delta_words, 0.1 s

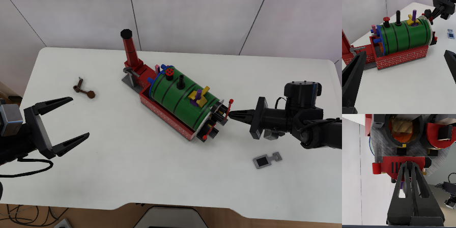R 182 592 247, -79 51 33, -37 4 -93, 6. L -213 452 181, 84 14 52, 52 0 -85, 97. Camera 729, 0 92 39, 100 0 0

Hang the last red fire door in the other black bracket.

R right 1 down 8 near 2 tipnear 1 cw 1 tipleft 1 close 6 L right 0 tipaway 0 open 1
